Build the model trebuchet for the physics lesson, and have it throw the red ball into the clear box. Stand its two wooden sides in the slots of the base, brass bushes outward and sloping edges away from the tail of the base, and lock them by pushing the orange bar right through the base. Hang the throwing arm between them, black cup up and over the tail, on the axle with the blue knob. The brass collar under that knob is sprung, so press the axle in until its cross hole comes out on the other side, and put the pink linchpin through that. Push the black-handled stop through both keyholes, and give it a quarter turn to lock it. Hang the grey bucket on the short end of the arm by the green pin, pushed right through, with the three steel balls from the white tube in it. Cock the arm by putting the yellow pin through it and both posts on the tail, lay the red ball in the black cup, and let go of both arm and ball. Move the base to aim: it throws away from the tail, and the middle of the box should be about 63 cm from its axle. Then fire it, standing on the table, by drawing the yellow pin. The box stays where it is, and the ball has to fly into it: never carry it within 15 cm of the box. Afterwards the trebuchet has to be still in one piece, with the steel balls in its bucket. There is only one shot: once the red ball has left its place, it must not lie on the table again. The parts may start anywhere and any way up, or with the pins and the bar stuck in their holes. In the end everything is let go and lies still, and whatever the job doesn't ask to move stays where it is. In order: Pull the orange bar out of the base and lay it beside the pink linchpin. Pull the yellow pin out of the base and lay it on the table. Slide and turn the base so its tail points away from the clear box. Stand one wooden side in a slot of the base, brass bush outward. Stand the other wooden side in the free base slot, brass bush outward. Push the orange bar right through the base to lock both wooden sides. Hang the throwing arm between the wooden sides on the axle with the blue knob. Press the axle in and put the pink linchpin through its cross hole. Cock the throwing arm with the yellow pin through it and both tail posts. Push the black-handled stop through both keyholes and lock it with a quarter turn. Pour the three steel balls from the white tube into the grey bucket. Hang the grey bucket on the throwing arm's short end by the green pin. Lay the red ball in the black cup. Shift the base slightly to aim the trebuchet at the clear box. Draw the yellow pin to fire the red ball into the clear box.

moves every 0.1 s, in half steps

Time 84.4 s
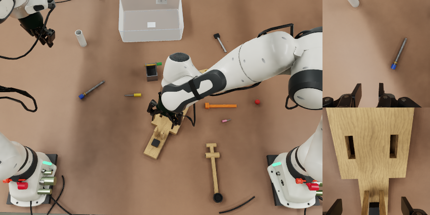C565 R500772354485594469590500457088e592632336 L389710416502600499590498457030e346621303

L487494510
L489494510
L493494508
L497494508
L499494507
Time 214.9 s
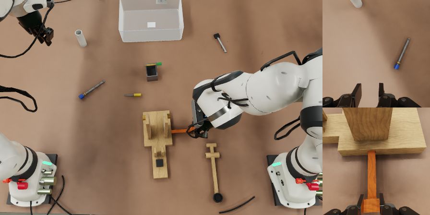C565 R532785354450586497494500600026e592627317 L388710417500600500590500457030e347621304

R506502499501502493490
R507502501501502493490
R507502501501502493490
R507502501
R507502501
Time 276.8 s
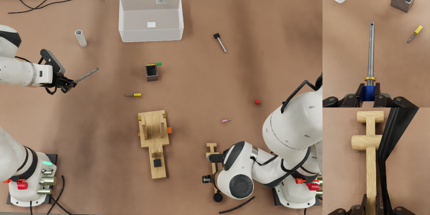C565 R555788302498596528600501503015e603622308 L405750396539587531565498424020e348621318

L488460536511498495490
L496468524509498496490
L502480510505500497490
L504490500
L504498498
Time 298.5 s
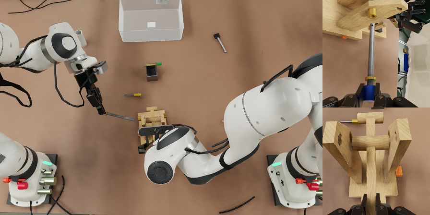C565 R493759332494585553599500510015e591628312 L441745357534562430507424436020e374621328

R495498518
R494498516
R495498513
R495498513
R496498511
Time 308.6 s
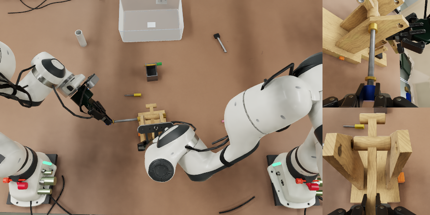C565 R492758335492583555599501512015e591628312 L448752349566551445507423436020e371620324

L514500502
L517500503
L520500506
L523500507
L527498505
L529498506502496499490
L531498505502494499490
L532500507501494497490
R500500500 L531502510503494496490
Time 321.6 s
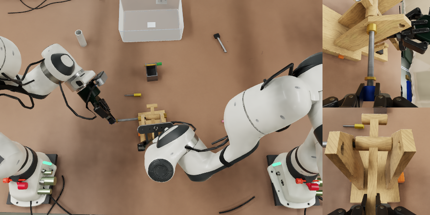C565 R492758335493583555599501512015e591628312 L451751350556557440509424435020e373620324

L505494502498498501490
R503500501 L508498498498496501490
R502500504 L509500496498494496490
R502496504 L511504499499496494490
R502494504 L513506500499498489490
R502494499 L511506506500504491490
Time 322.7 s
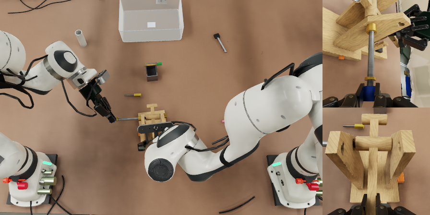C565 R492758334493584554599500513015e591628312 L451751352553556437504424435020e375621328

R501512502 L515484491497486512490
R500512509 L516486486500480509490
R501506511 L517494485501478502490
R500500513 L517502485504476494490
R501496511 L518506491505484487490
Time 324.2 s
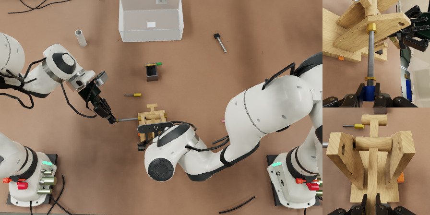C565 R492758334493584554599501513015e591627312 L451752351556556439504424435020e375621327

R501506502 L516490501498496505490
R501506502 L516490501498496505490
R501506502 L515490499498494505490
R501506502 L515490499498494505490
R501506502 L515490499498494505490
R501506502 L515490499498494505490
R500506500 L515490499498494505490
R500504500 L515490499498494505490
L515490499498494505490
L515490499498494505490
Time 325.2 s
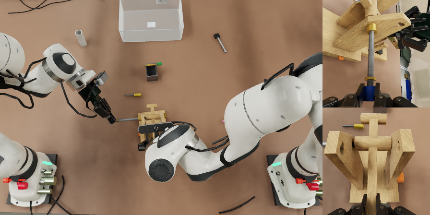C565 R493758335493584555599501512015e591628312 L451752351556555439504424435020e375621327

L515490499498494505490
L515490499498494505490
R500500500 L506490499498494505490
R500500500 L496488497498494505490
R500500500 L496488497498494505490
R500500500 L496488497498494505490
L496488497498494505490
L496488497498494505490
L501492497500494500490
L505498496500494496490
L506502499502500495490
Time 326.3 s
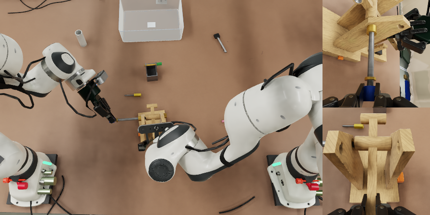C565 R493758335493584555599501512015e591628312 L451751351556556439507423436020e374621326

R499498498 L508504503500504496490
R500500496 L509500505502506499490
R501502493 L510496506501508502490
R500506496 L511492504499504507490
R499508498 L513490499498500510490
R499508503 L513490494499494507490
R497506508 L514492491500488504490
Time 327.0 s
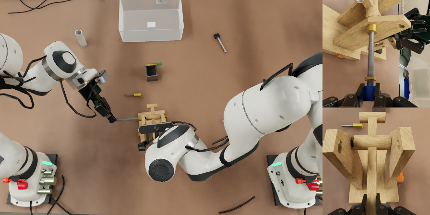C565 R493759335493584554599501511015e591628312 L451750351554557438509423437020e374621326

R495498509 L513500490503486496490
R494492511 L513508490504486489490
R495486509 L512512492506492484490
R497480504 L506518499508502479490
R498482496 L503518507508512483490
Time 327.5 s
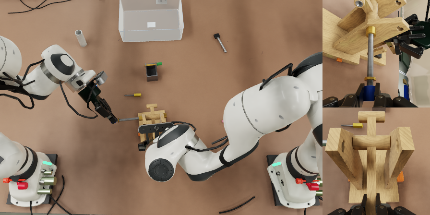C565 R493759335493584554599501511015e591628313 L453750350559555441509423437020e374620325

R499482489 L502516514506520489490
R501488488 L502508514501520497490
R500494487 L500500513500520504490
R500496487 L501498511497516508490
R501496493 L502498504498506505490
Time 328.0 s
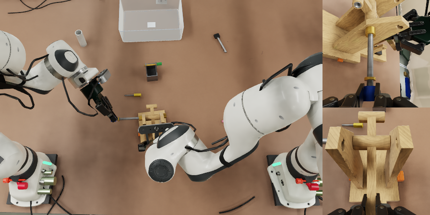C565 R493759334493584554599501511015e591628312 L453750352553556437505424436020e375621327

R499494498 L503500496498496501490
R499494503 L502504490499490498490
R499494503 L502504490501490497490
R499494503 L503504492501490497490
R499494503 L502504495504494498490
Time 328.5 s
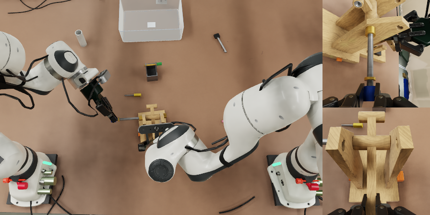C565 R493759334493584554599501511015e591628312 L453750351555556437507423437020e375621327

R499494503 L502504495504494498490
R499494503 L503504496
R499494503 L502504495
R499494503 L501504497
R499494503 L501504497
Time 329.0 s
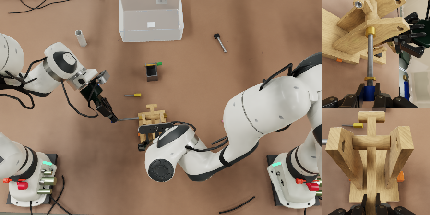C565 R493759334493584554599501511015e591628312 L453750351556556439508423437020e374621326

R499494503
R500494500
R500494500
R500494500
R500494500
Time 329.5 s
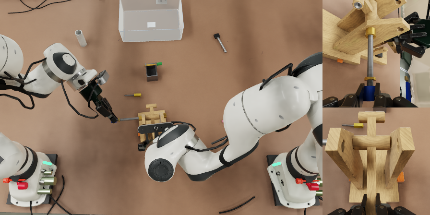C565 R493759335493584554599501512015e591628313 L453750351557557440508424436020e374621325

R500494500
R500496500
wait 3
R501502502506500499490 L501504497500498496490
R502506504512500501490 L504506498501494493490
R501510506516500501490 L507506501501496493490
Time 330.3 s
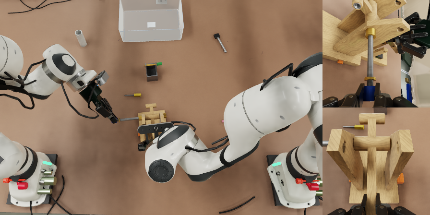C565 R493758335492583556599500513015e591628312 L454751351559556441508424435020e374621325

R501516506520500504490 L507504506499502494490
R501522506520502504490 L509504505499504494490
R500524509520502504490 L511504506499502494490
R498526510521504503490 L513504505
R498526510521504503490 L515502504498498496490
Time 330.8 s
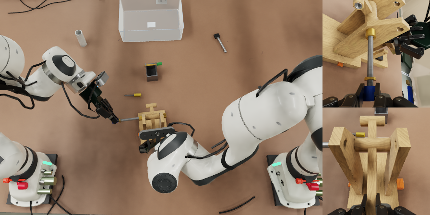C565 R493760336491576564599500514015e589629311 L454752351561555442505425434020e375621326

R496528511522504505490 L515500504497500499490
R494528511522504505490 L515498504
R495532513521504503490 L516498506
R495532513521504503490 L519498507
R497530512515504504490 L519498507
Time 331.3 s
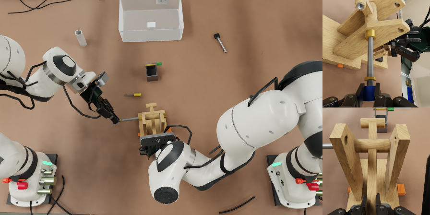C565 R493761337489568573599500514015e585631309 L455752351561554442505424435020e375621326

R496526511510504502490 L518498505
R497522508505504502490 L516498506
R497520508 L515498504
R497520508 L513498505
R497520508 L513498505
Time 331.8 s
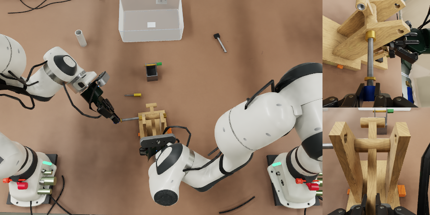C565 R493762337489566574599500514015e584632308 L456752351561554442505424435020e375621327

R496518506 L512498503
R498514505 L510498502
R499510503 L505498502
hold
hold
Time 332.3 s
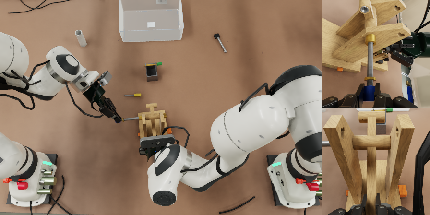C565 R492765338490565575599500512015e582634308 L457752351560554442505424435020e376621328

R500496496
R500496496
R500496496
R500496496
R501496497
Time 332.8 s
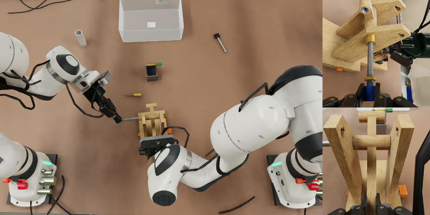C565 R492765338490565575599500512015e581634308 L457751351561554441505424435020e376621328

R501496497
R501496497
R501496497
R501496497500500500516
R501496497500500500516
R501496497500500500516
R504498498500500500508
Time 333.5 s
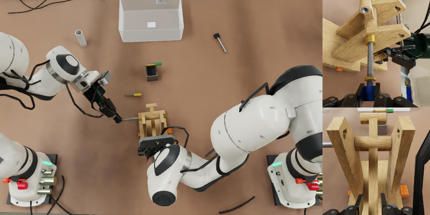C565 R491764338490565575599501513030e582634308 L457751351561554441505424435020e376621328

R506502499
R506504499
R508504498
R508504498
R506504499
R504502500
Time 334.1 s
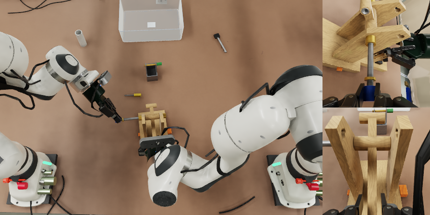C565 R492764338490565575599501513030e582634308 L457751352561554441505424436020e376621328

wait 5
R502490490 L505500497501500502490
R503480479 L512498497502498504490
R505468464 L516502497501498502490
R509460454 L522504499501498497490
R513458452 L528504502501500497490
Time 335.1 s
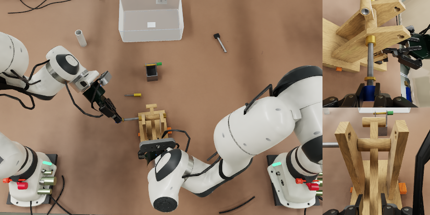C565 R492760333489564576599502513030e584633307 L457751351561554441505424436020e376621328

R514460454 L531504505501502497490
R512474470 L531504505
R510486484 L534502506502502499490
R509496496 L536500505502502504490
R507502501497500495500 L539500504502498504490
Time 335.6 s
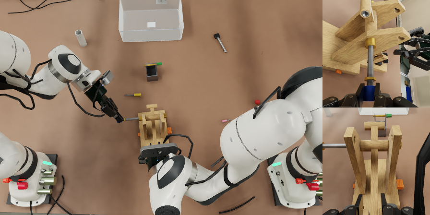C565 R493756328489564576599502513030e586631305 L459751352560554441504424435020e377622329

R504502500 L541500503500496504490
L543502502500496500490
L544504504501496497490
L544504504
L542504505503498501490
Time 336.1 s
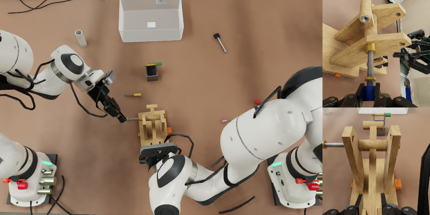C565 R494756329490565576599500513030e586631305 L462751352560554441505423436020e378622329

L540504505502496499490
L537504504
L536506505501496497490
L534506506502498495490
L532506507503500496490
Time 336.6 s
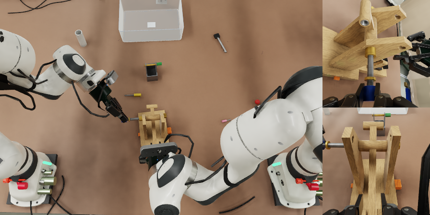C565 R494756329490565576599500513030e587630305 L464751352561553441505423436020e379622330

L530506508503502496490
L528504507502504499490
L528504507503506501490
L524504504503502501490
L523504502503498501490
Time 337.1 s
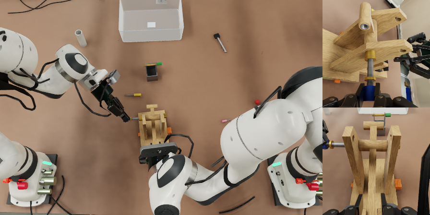C565 R494756328490565576599500513030e587630305 L465751352560553441504424436020e380623331

L521504501
L521504501
L521504501
L521504501
L519504502
L514502502
L512502503
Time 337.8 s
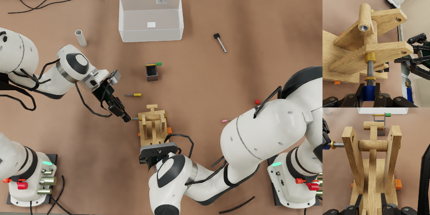C565 R494756328490565575599500513030e587630305 L466751352560554441504424435020e380623330

L512502503
L512502503
L512502503
L512502503
L512502503
L512502503
L512502503
L512502503
L504502500500496500490
L495500498501494497490
L495500498501494497490
L495500498501494497490
L499502498502494495490
L504504498503492492490
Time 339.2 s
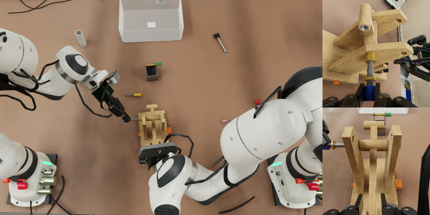C565 R494756328490565575599500513030e587630305 L466751352561553442505423436020e380623330

L505504502503498492490
L506502504505502496490
L504500505503508501490
L503500505503510505490
L500498504502508508490
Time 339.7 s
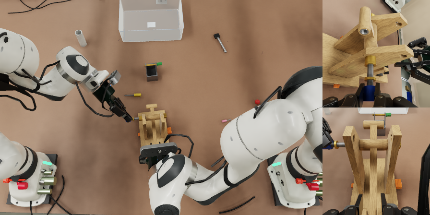C565 R494756328490565575599500513030e587630305 L468751352562553442505424435020e381623330

L498496501501506511490
L499498498499498507490
L498498496500492504490
L496500495501488497490
L495502494503486492490
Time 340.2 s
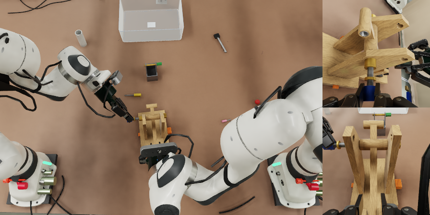C565 R494756328490565575599500513030e587630305 L469751352563553443507423436020e381623330

L491504495504492489490
L487506500505500487490
L483504501505510491490
L482504504505516496490
L483500506502520504490
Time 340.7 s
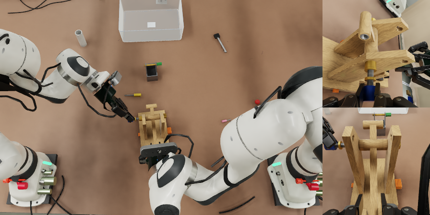C565 R494756328490565575599500513030e587630305 L470752352565552445505425434020e381623330

L483496506499522512490
L484498499497510508490
L486500493496498502490
L488500493496494500490
L486500493497496499490
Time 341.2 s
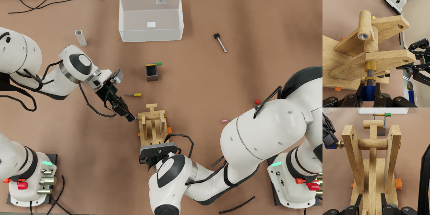C565 R494756328490565575599500513030e587630305 L470752353562554443505425434020e382623331

L486500493
L486498493
L486498493
L486498493
L486498493
L487498495
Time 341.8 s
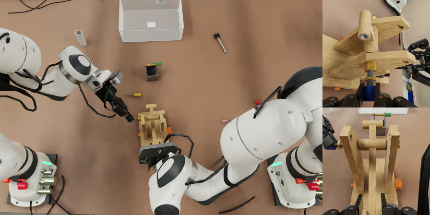C565 R494756328490565575599500513030e587630305 L469752352562554443506424435020e381623330

L488498497
L491498500
L496498500
hold
hold
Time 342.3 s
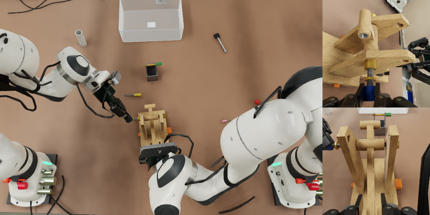C565 R494756328490565575599501513030e587630305 L468752352562554443506424435020e381623330

hold
R501494493
R502486486
R504468465
R508450446
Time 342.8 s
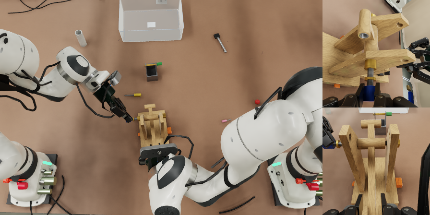C565 R493756326489565575599501513030e587630304 L468752352562554443506425434020e381623330

R514424421
R520402407
R525382402
R526372404505500496500
R524366425504500494500
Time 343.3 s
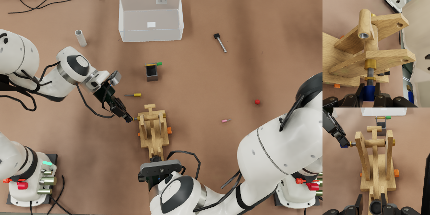C565 R494740308488566575599503513030e594626300 L468752352562554443506425434020e380623330

R522364443504500494500
R519374469503500492500
R517384485501502493500
R516410497501502493500
R516432501501502493500
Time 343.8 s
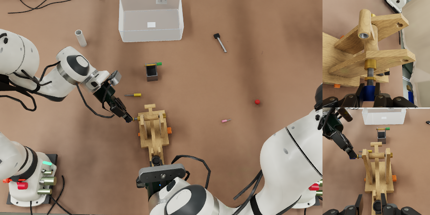C565 R495720302488565575599504513030e602623299 L468752352562554443505425434020e380623330

R516460501503500492500
R516476501503500492500
R516486501503500492500
R516488501503502492500
R516488501503502492500
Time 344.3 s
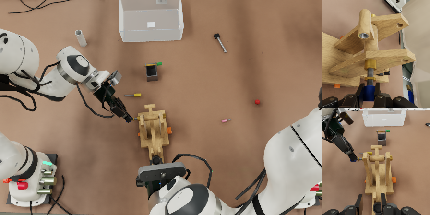C565 R495717302488565575599503513030e603622299 L468752352562554443505425434020e380623330

R515488499503502492500
R513488499
R506492499
R503496501
hold
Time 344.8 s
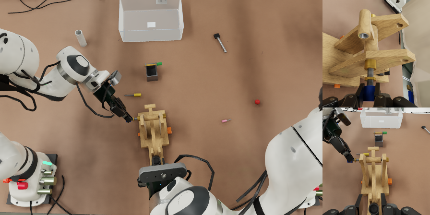C565 R497716302490565576599500512030e603622299 L468752352562554443505425434020e380623330

hold
R502504508e503498501
R510516526498508501500e502498504
R523532553496518500500e502498508
R539554588494530501500e499498512
R556572615492542502500e499498516
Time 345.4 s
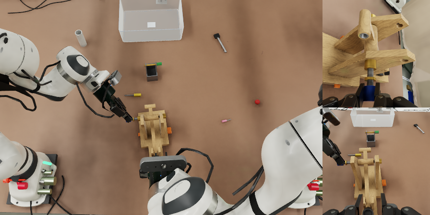C565 R501719310500566575600498503030e603622300 L468752352562554443505425434020e381623330

R576588632489554505500e500498520
R592598640488562508500e503498521
R608602641487568510500e506496522
R623602639488574512500e509496524
R636598630489578514500e512494525
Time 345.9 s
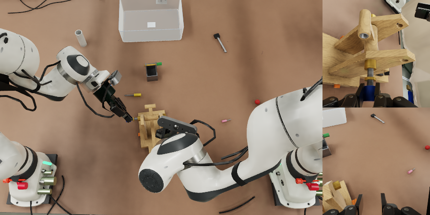C565 R520736339531571563592496460030e602622305 L468751352562554443505425434020e381623330

R647594619492582517500e515494528
R652588603494584516500e520492528
R652582583495584518500e522492527
R645574564497580517500e525490526
R633566548500576518500e527490525
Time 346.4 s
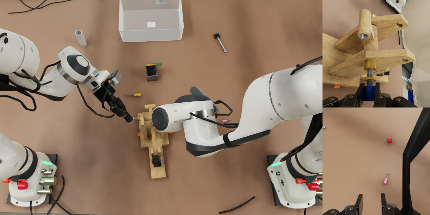C565 R546749359554575539562496422030e603622310 L468751352562554443505425434020e381623330

R618556531501568517500e528490522
R597548518502558514500e527490520
R573538505502546514500e526492519
R547530498503532512500e522494514
R523520493503520512500e519494511
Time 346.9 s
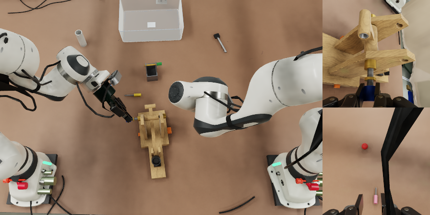C565 R565756365561577518530497405030e605621313 L468751352562554443505425434020e381623330

R506516490504512509500
R498512492504506509500
R497510493504504509500
R498510496503504507500
R499510498503504507500
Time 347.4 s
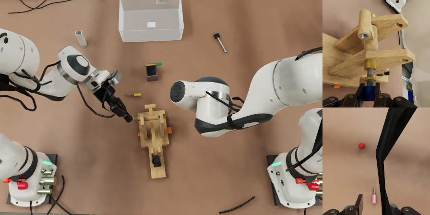C565 R566757364561578516528499404030e605621313 L468751352562554443505425434020e381623330

R501508497503504505500
R501506497
hold
hold
hold
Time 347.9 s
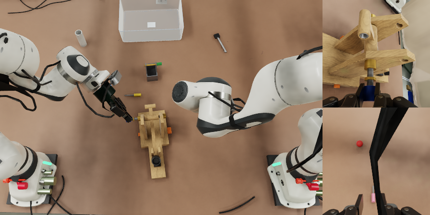C565 R566758363559579516526500403030e606621313 L468751352562554443505425435020e381623330

R499498503
R500498504
R500498504
R500498504
R500498504
R500498504
R500506504
R498514505
R498534505
R500550504
R504550503
